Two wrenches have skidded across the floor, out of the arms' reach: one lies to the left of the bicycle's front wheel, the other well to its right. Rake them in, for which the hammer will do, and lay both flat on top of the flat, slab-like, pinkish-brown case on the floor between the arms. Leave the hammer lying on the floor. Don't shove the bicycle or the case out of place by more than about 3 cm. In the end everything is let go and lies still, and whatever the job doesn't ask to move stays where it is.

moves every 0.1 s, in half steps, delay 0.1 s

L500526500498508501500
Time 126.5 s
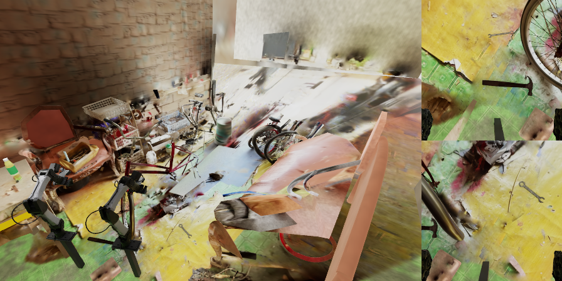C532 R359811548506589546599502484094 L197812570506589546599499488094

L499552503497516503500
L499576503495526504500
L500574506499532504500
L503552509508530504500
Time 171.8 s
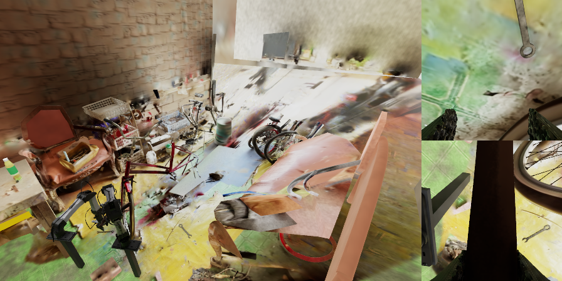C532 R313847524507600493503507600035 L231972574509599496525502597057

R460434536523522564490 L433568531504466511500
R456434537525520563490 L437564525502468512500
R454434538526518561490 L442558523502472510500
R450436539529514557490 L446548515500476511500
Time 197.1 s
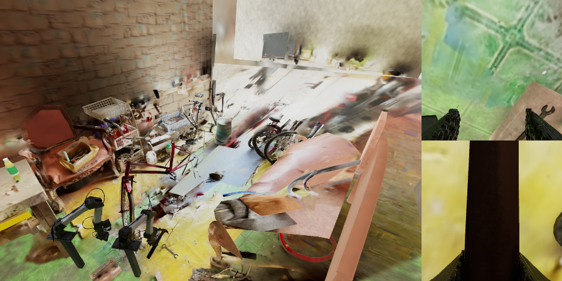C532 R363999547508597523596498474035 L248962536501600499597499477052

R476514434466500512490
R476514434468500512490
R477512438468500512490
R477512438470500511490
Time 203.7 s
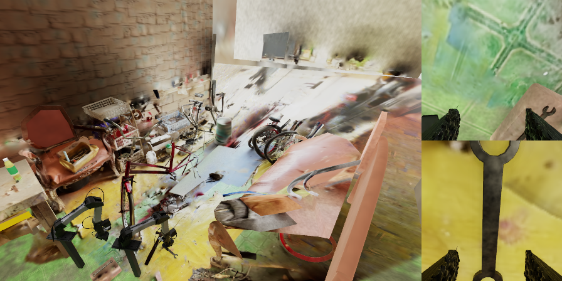C532 R399992534501600503557497582052 L247962536500600499597500477052

R491506482491496503500
R492504484492496503500
R494502489494498502500
R498500494
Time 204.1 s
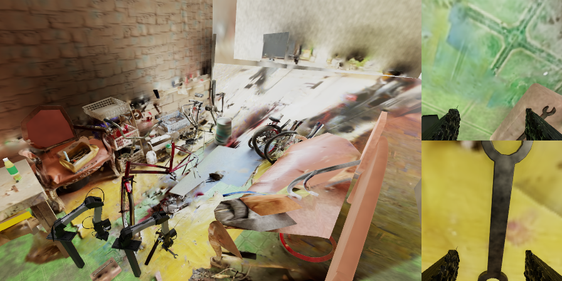C532 R398993532499600500556500583052 L247962536500600499597500477052

hold
hold
hold
R504504505
R506510506
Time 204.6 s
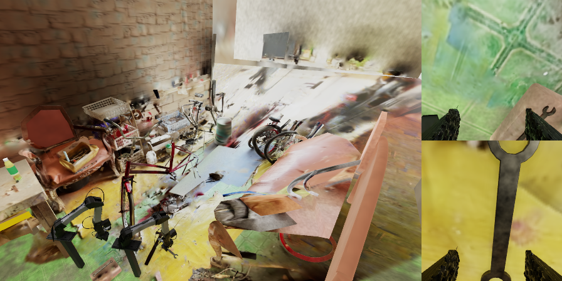C532 R398993531499600499556501583052 L247962536500600499597500477052

R508510505
R506512504500502500500
R503512503500504500500
R503512503
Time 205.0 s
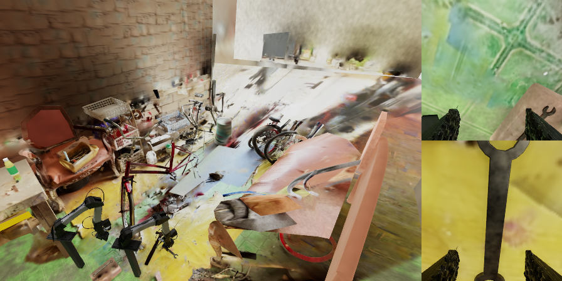C532 R400994533500600500556500583052 L247962536500600499597500477052

R503512503
R506514504500504500500
R506512504
R506512504502506499500
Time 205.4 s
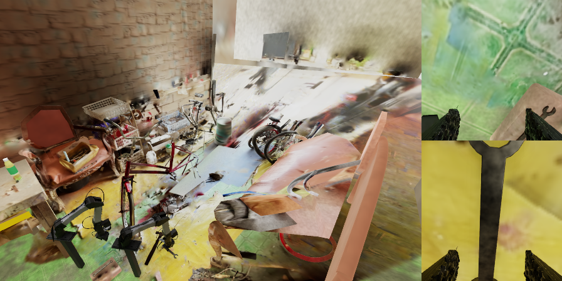C532 R401996534501600500556499583052 L247962536500600499597500477052

R506512504500506500500
R506512504500508500500
R506512504500508500500
R506512504500508500500
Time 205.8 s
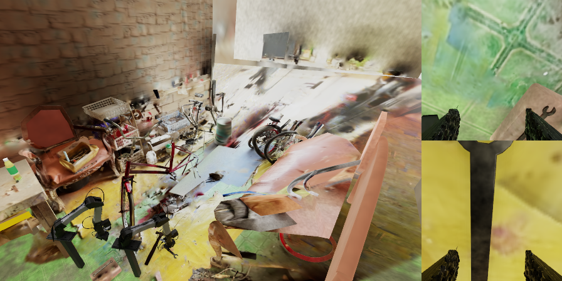C532 R402998535501600501556499583052 L247962536500600499597500477052

R505512502502508499500
R506512504502508499504
R506514504502508499500
R506512506502508499500
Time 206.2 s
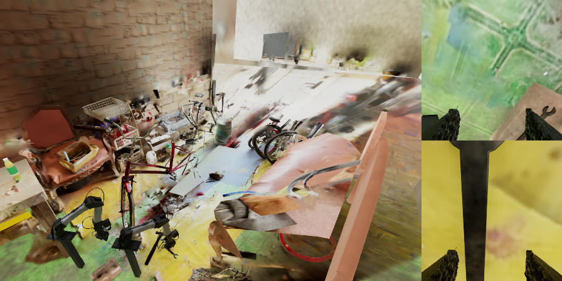C532 R403999535502600501557498582054 L247962536500600499597500477052

R500510500500508500500
R494508494499506503500
R491508493499506503500
R490508491499506503500
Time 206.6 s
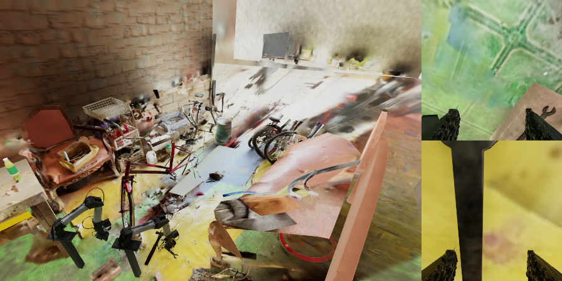C532 R403999535502600501558498582055 L247962536500600499597500477052

R490508491499506503500
R492506495498506501500
R491508493
R491508493499506503500
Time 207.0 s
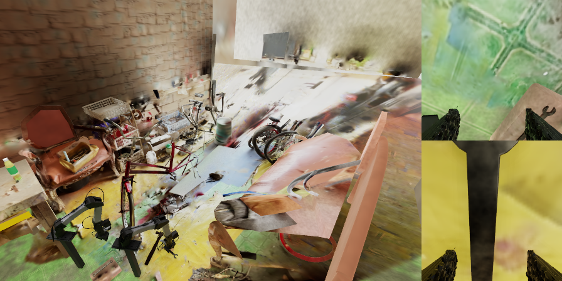C532 R402999534501600500558500582055 L247962536500600499597500477052

R492508495
R490508495
R489506493
R500500500500500500500
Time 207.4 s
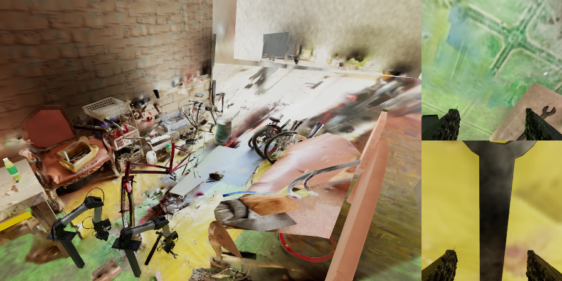C532 R400999533500600499558501581055 L247962536500600499597500477052

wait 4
R497502499
R497502499500500500460
R497502499500500500460
R497502499500500500464
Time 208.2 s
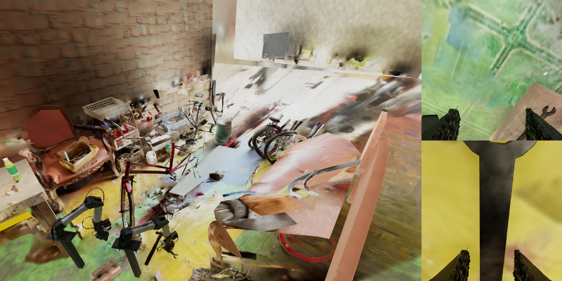C532 R401999533500600499558501581027 L247962536500600499597500477052

R497502497500500500482
R497502497500500500483
R497502497500500500483
R497502497
R497502497
R497502497
R497502497
R497502497
R497502497
R497502497
R497502497
R506492504
R515484512
R519468517
R522450520
R511422517
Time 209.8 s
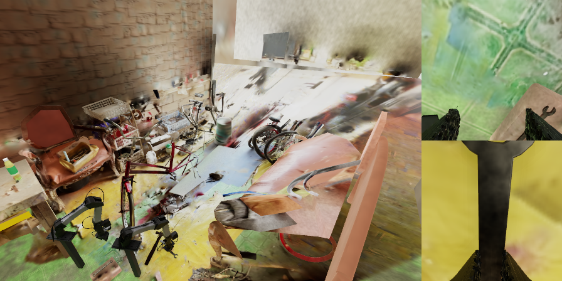C532 R400999532499600498558502581018 L247962536500600499597500477052

R512394528504500499490
R520366544511500494490
R531352561519500489490
R521342565520498486490
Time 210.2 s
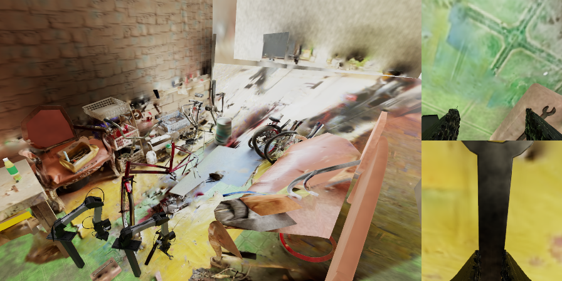C532 R391992525491599491557512581018 L247962536500600499597500477052

R507342561521498488490
R494344553523500492490
R485344548523500494490
R480344544522502496490
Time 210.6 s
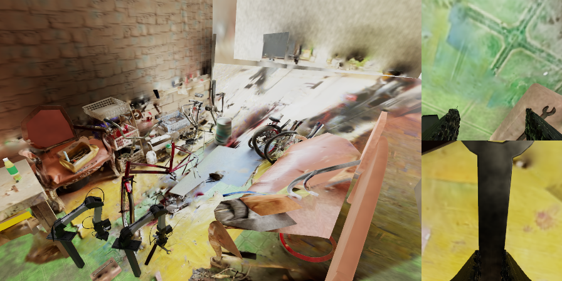C532 R386970524493599492556510582018 L247962536500600499597500477052

R477344542522500496490
R476346541523500498490
R472346534523500500490
R464346524520502503490
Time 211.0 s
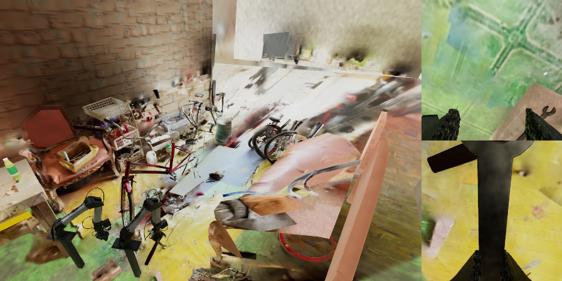C532 R380947524494600496555506583018 L247962536500600499597500477052

R453346511517502506490
R443348502512500510490
R440350498512498510490
R432356499509494512490
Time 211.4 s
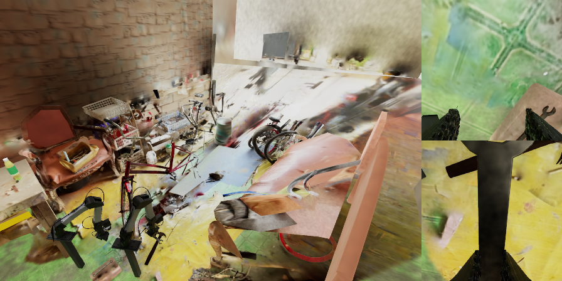C532 R374925522495600502554501584018 L247962536500600499597500477052

R422360496507492514490
R408370504504484516490
R394376507502480516490
R378386510498472518490
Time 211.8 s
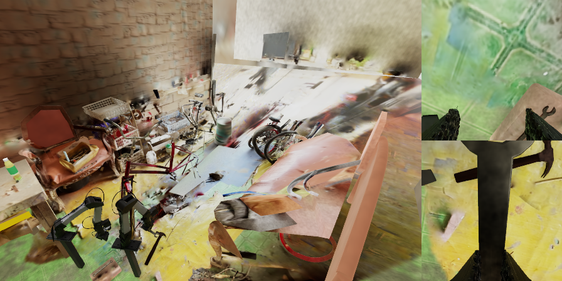C532 R365904524495600506547497588018 L247962536500600499597500477052

R373390514498468518490
R375390518500466517490
R376388522503466514490
R387400511503470514490
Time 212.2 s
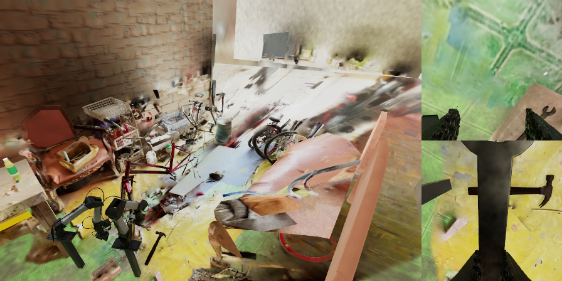C532 R347890526490599502525501597018 L247962536500600499597500477052

R396414502502474512490
R411428494502480512490
R407444491502478512490
R404454493505476513490
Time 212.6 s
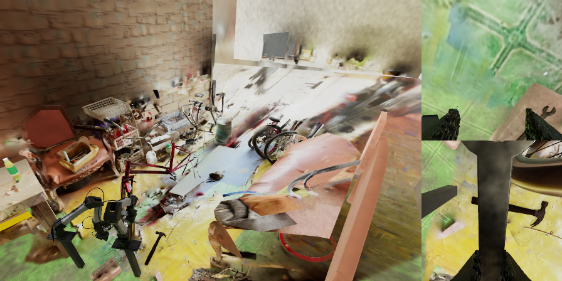C532 R332881526489599497505503600018 L247962536500600499597500477052

R418462498507482512490
R423482498509486512490
R422498501510486511490
R427504503511486513490
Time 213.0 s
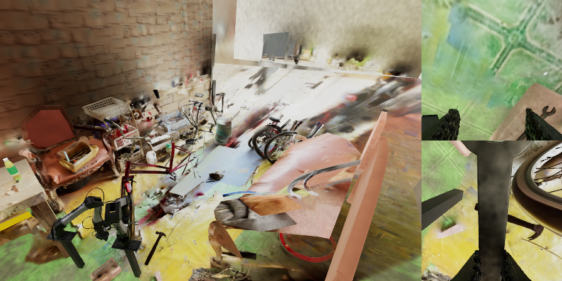C532 R320880523489599494489505599018 L247962536500600499597500477052

R430524500509486514490
R429538498509488514490
R427540497509486514490
R425542500512486515490
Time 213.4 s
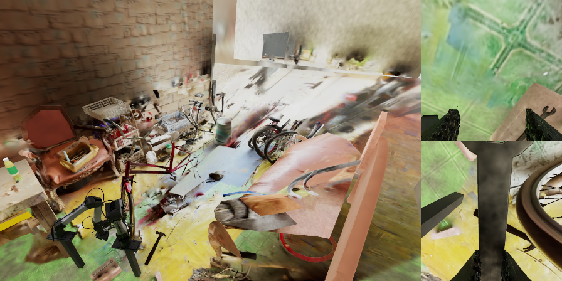C532 R314886519491599491480507598018 L247962536500600499597500477052

R422542503512488517490
R424540502512488517490
R424546502512490517490
R424550502512490517490
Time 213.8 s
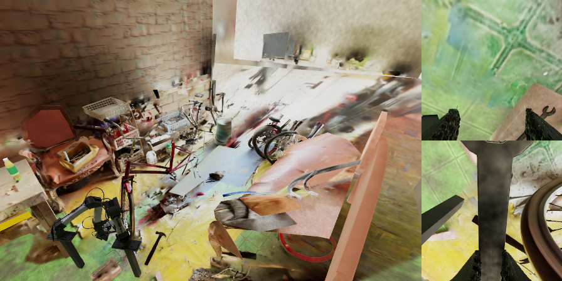C532 R307896514492599490470507595018 L247962536500600499597500477052

R426550501512490517490
R427552503512490515490
R427554505512492517490
R427556505514492516490
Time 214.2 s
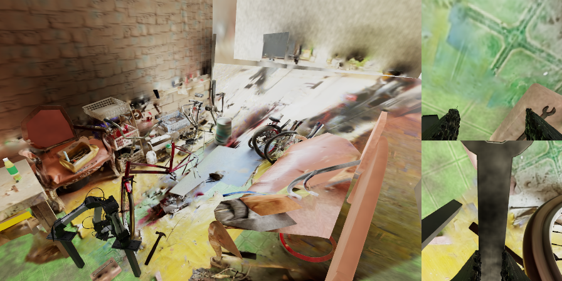C532 R301907510494599489461508592018 L247962536500600499597500477052

R430558502514492514490
R428560501514492514490
R429560504514492514490
R427560503514492516490
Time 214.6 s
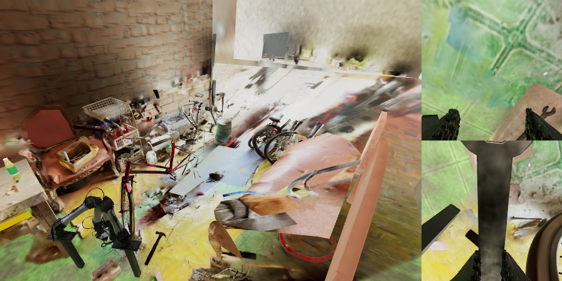C532 R297919505498599488455509589018 L247962536500600499597500477052

R417560507515492518490
R414558508515492518490
R414560504515490518490
R418560498514490516490
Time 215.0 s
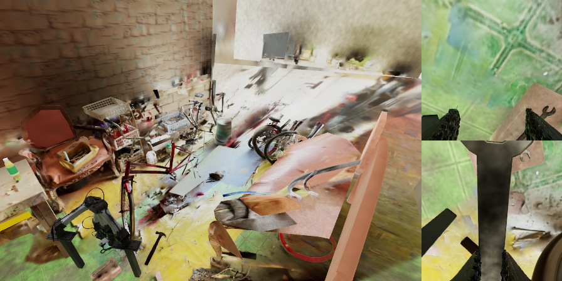C532 R293931501500599490448509585018 L247962536500600499597500477052

R423560494512492515490
R426562489510492516490
R427564486510492516490
R430562483509492514490
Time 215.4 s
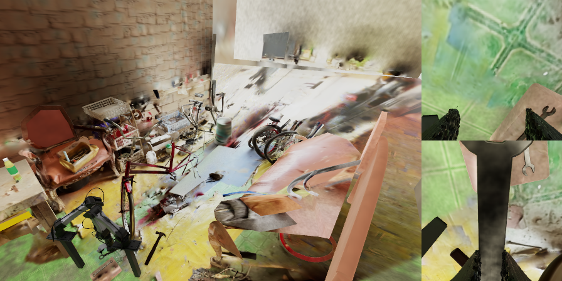C532 R288944497501600492442507581018 L247962536500600499597500477052

R432562478509490514490
R432562476509492514490
R435562475507492512490
R438564471506492511490
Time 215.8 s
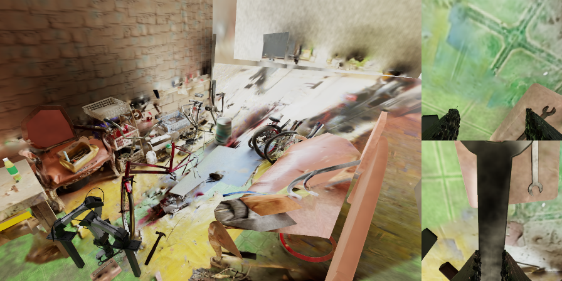C532 R284956491502600495436505576018 L247962536500600499597500477052

R442564468506492511490
R443564467506492511490
R449566465505492509490
R450566467505492509490
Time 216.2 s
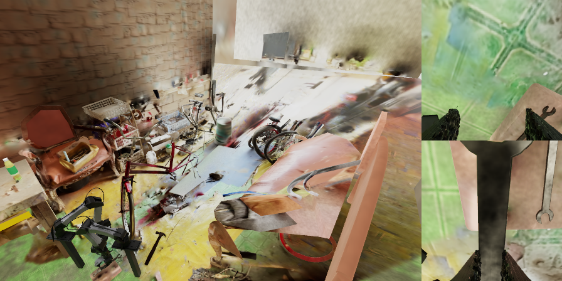C532 R280969486503600497430504571018 L247962536500600499597500477052

R452562468503494509490
R458556473503494508490
R462550478503496508490
R465542481502498506490
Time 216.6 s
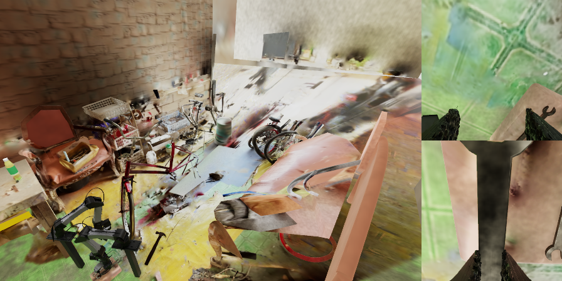C532 R277980481502600499426503567018 L247962536500600499597500477052

R469532484
R474516488
R478512491
R480512492501500502490
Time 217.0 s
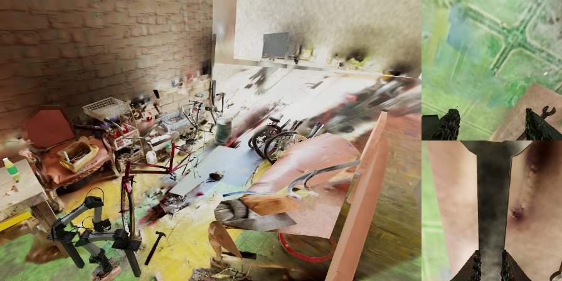C532 R276987479501600499425502566018 L247962536500600499597500477052

R479516490
R479514490
R482512492
R480510492
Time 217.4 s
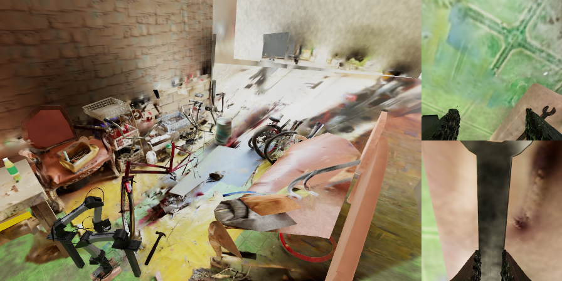C532 R276990478502600500425502566018 L247962536500600499597500477052

R480510492
R478504493
R478500493
R478496493
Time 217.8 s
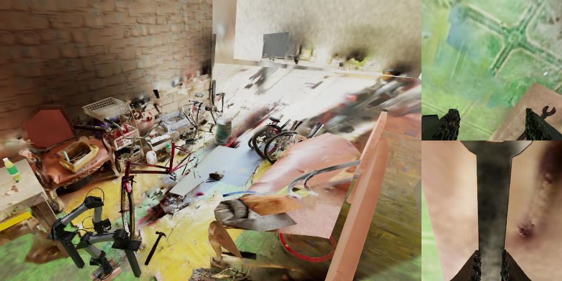C532 R276992478502600500425502566018 L247962536500600499597500477052

R478494493
R479494495
R479494495
R479494495
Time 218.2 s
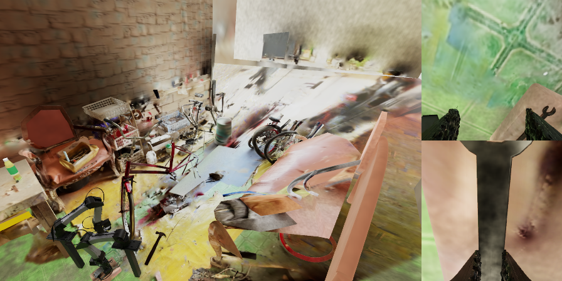C532 R276992478502600500425502566018 L247962536500600499597500477052

R482494496
R487494498
R487494500
R487494500
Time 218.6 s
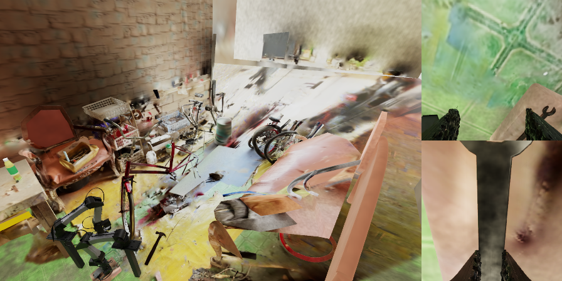C532 R275992477502600500425502566018 L247962536500600499597500477052

R487494500
R487494500
R487496500
R487496500
R487496500
R487496500
R489496500
R492496501
R496498499
hold
